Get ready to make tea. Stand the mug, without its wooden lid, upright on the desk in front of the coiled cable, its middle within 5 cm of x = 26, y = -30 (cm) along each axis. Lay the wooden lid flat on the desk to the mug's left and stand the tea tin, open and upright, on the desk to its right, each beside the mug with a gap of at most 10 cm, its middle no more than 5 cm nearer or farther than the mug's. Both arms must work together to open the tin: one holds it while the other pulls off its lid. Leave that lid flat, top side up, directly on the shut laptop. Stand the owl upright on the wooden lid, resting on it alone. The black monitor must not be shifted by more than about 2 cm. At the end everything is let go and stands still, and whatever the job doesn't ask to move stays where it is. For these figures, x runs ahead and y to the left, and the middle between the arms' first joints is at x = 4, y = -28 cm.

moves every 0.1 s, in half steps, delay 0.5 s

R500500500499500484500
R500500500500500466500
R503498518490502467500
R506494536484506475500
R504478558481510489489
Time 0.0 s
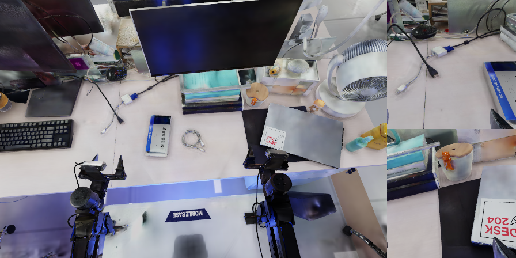C566 R560693318497525597598519498087 L415688309505518598600500495088

R501468572478512497489
R501472578474512502488
R501480576472514506493
R499488572467514508490
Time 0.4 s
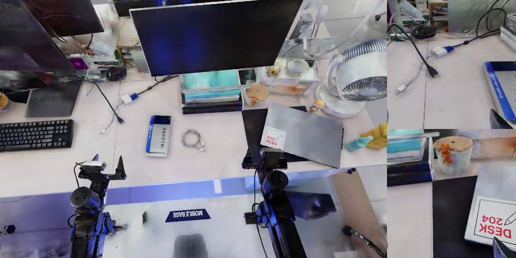C566 R560696320503535594600502496087 L415688309505518598600500495088

R502492568466514506493
R504494566466514506490
R504496564463514508493
R502496564463514510490
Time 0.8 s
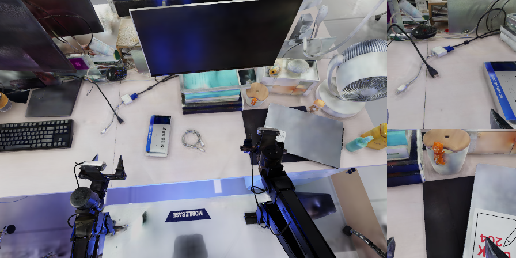C566 R560692335509552585600499490071 L415688309505518598600500495088

R500496562463514510493
R498498556465512510490
R499500544469510508493
R500500532473508508500
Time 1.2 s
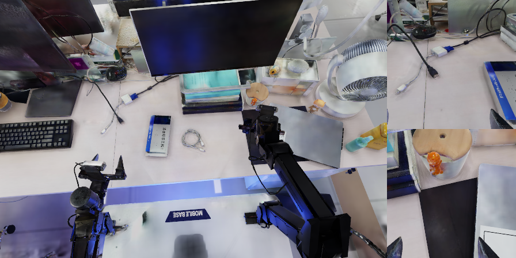C566 R560690349514569571598499482059 L415688309505518598600500495088

R501502514484506505500
R499500512488504505494
R499498516488504505494
R499496518488504505500
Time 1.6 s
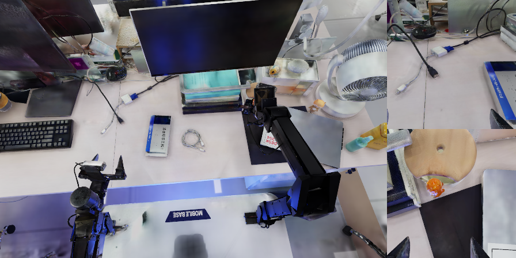C566 R560688362515583554597500474046 L415688309505518598600500495088

R499500510488504503500
R499500508490504503500
R499498508492504503500
R499498510492504503500
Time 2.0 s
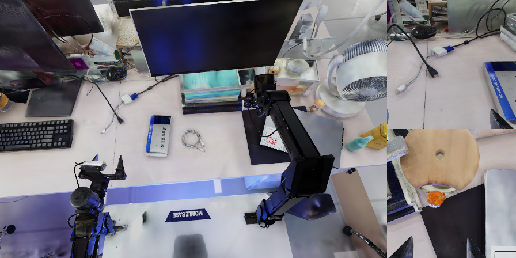C566 R560688367513588545596500471040 L415688309505518598600500495088

R499498510492504503500
R498500502494502502500
hold
R498498496
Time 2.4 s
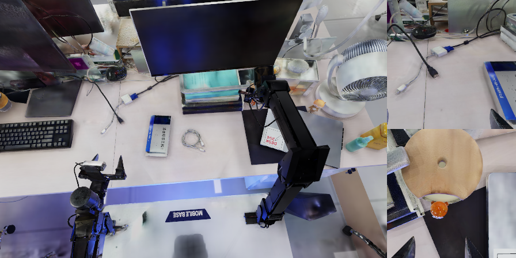C566 R560688370513590541595500469040 L415688309505518598600500495088

hold
hold
hold
hold
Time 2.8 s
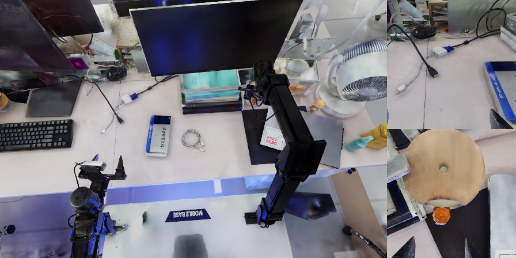C566 R560688371513592538595500468040 L415688309505518598600500495088

hold
hold
R498526496
R494550494498502502500
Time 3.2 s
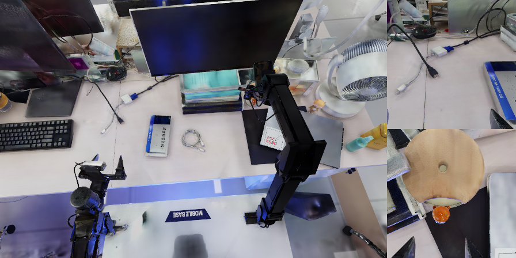C566 R560688371513592537595500468040 L415688309505518598600500495088

R496540496
R499530508
R503532512
R503538512
R503524508
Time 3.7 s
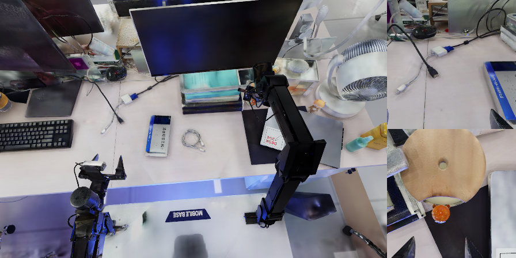C566 R559693370513593535594500467040 L415688309505518598600500495088

R503518510
R505518508
R505520508
R505518508
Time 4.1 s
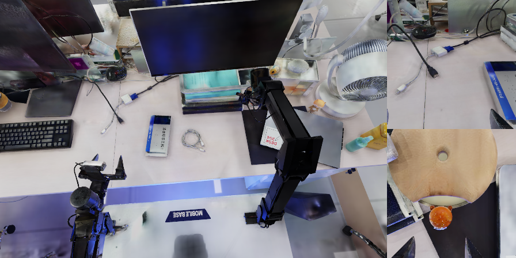C566 R559699371512593536594500467040 L415688309505518598600500495088

R505516508
R506518506
R504516506
R502510504
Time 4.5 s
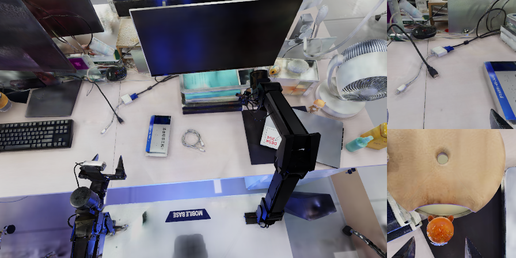C566 R560702372512593536594500467040 L415688309505518598600500495088

R502504502
hold
R502502500
R502502500500500500460
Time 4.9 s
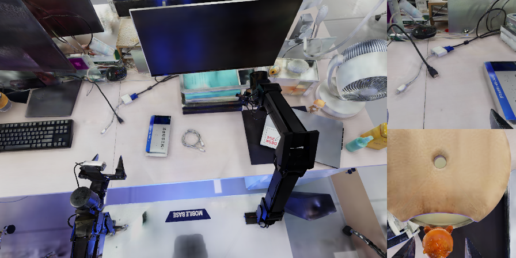C566 R560704373512592536594501466040 L415688309505518598600500495088

R502502500500500500460
R502502500500500500474
R502502498500500498482
R502502500500500498482
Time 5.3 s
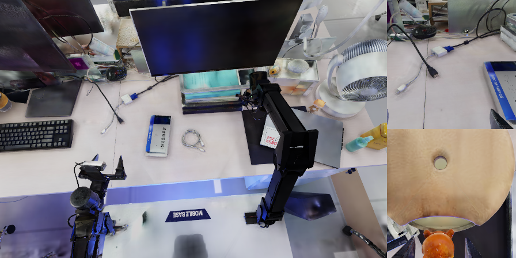C566 R560705374512592536594501466033 L415688309505518598600500495088

R504502500500500498482
hold
hold
hold
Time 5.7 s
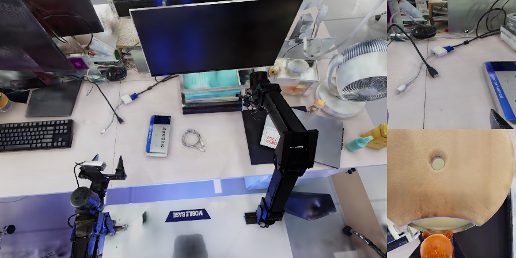C566 R560705374512592537594501466018 L415688309505518598600500495088

hold
R502488498
R502476498
R518476475
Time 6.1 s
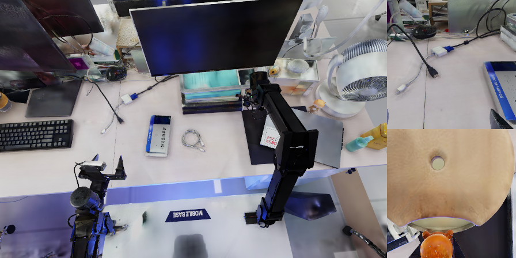C566 R560705374512592537594501467018 L415688309505518598600500495088

R533476458
R529454454
R516434467
R498428466510498501490
R493436455510498501490
R491446445508500501490
R492450443508500501490
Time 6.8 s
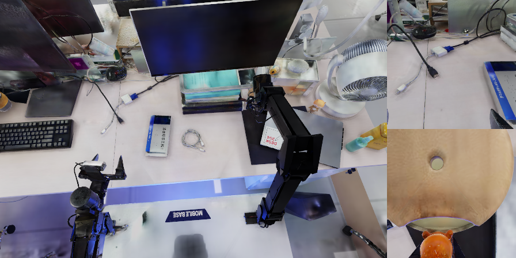C566 R565703365513594532594498466018 L415688309505518598600500495088

R479454447508500501490
R467458450508500501490
R457464451508500502490
R457466449508500502490
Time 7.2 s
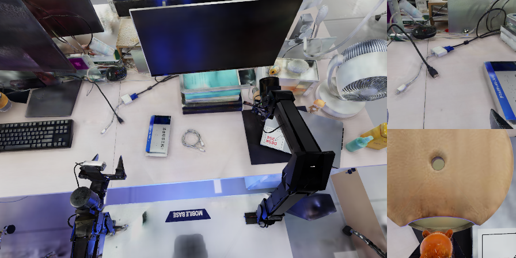C566 R565694355513594533594499467018 L415688309505518598600500495088

R455470453510502501490
R451474455510502501490
R444480460508502501490
R442484464508502501490
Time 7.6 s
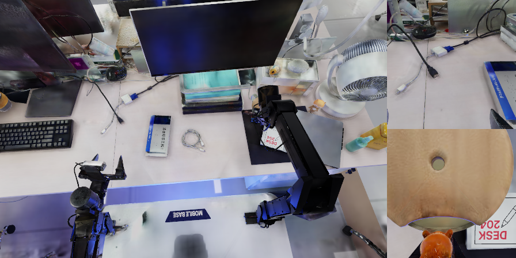C566 R559690343512594533595499469018 L415688309505518598600500495088

R442488468508504501490
R440490468508504502490
R440492470508504502490
R440494472508504501490
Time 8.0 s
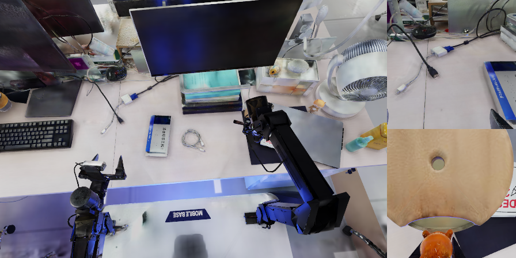C566 R550687333512593534596498471018 L415688309505518598600500495088

R440494472508504501490
R442494472508506501490
R442494472508506501490
R441492474508506499490
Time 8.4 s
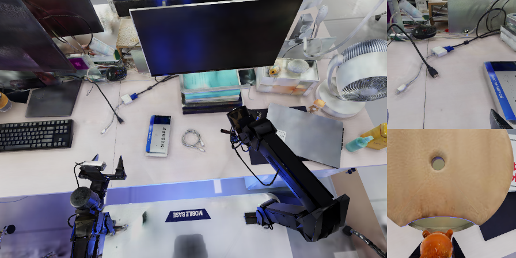C566 R536688324511593534596499473018 L415688309505518598600500495088

R440490474510504501490
R440490474510504501490
R440488472508504501490
R440488474508504501490
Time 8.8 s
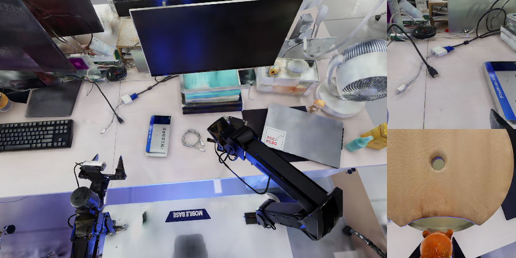C566 R524690316511593534596498474018 L415688309505518598600500495088

R440490472510504501490
R441490474510504499490
R440492474508504499490
R439492476508504501490
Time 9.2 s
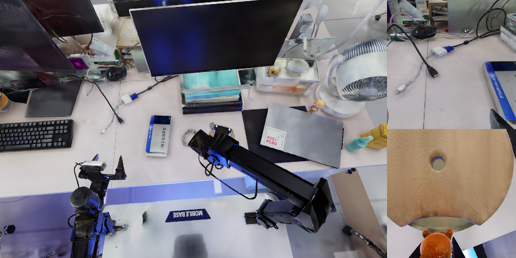C566 R511691309511593535597498475018 L415688309505518598600500495088

R439494478510504501490
R439494480510502499490
R439500484510502499490
R443502486508502501490
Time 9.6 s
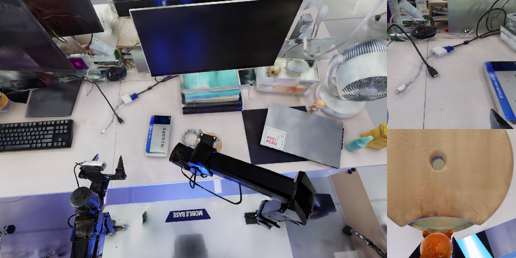C566 R499693302511593535597498475018 L415688309505518598600500495088

R466496496508502499490
R480504499508502499490
R486512501508502499490
R484516501508502501490
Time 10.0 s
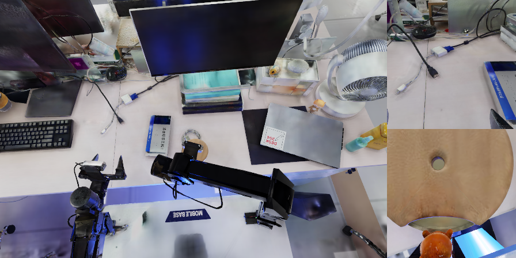C566 R487695297510593536597499476018 L415688309505518598600500495088

R484510503508502501490
R492506507508502501490
R499504508508500501490
R501502508508500501490
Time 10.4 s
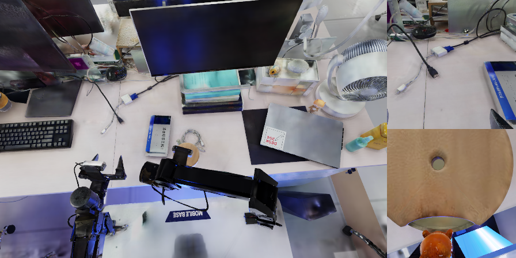C566 R481699295511593536597497476018 L415688309505518598600500495088

R501502508508500501490
R501498508506500500490
R502502504
R502506502
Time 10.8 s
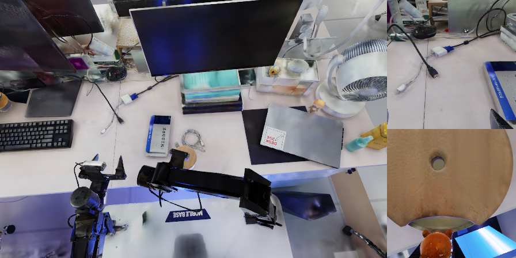C566 R479704294511593536597498475018 L415688309505518598600500495088

R504504502
R504502498
R502502498
R502502498
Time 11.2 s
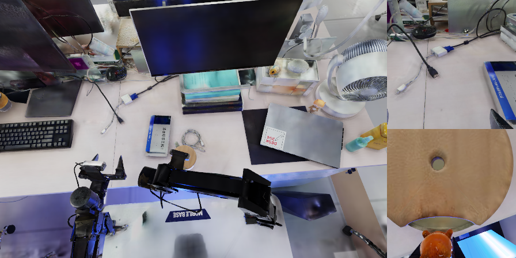C566 R479705295510592539597499476018 L415688309505518598600500495088

R504502498
R504502498
R502502498
R502502498
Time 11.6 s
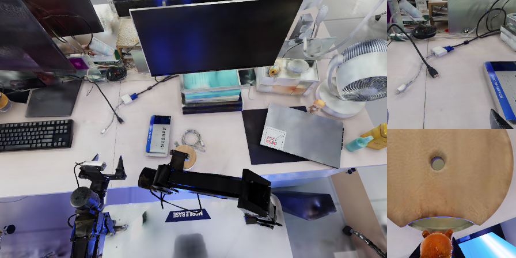C566 R479705295510591540597500476018 L415688309505518598600500495088

hold
R502502498498502500523
R502502498498502500523
R500500498498500500518
R496496496
R496496496
R498496498
hold
R499468492 L516500501490510501500
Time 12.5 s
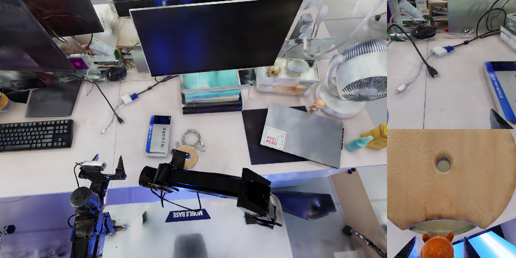C566 R479706296511591539597499475039 L415688309505518598600500495088

R495440484 L532500502482520501500
R497444484 L534494502484520501500
R517444491502502498500 L538494500482524503500
R530438498504502496500 L542496501476528504500
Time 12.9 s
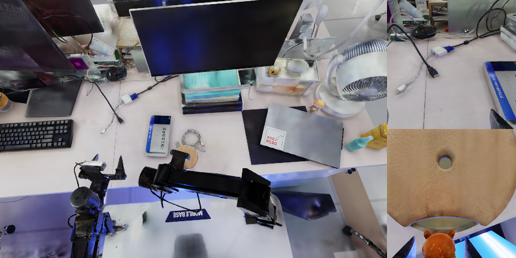C566 R479705295511591539597499475039 L415688309505519598600500495088

R524450502 L534496500484522505500
R540464507506502498500 L536498500484522507500
R558472510508502499500 L542498501477526509500
R573470515510502499505 L550494501473532510500
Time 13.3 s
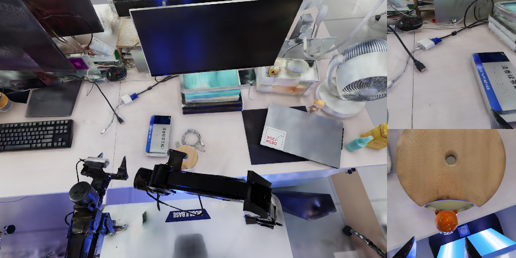C566 R478696293511591539597499476039 L420688309515530594599499484088

R573476519510502497505 L552496499473534512500
R573484517508500497505 L550500497473534514500
R573486517508500497500 L550500497473534514500
R573486517510500499500 L550498495475534516500
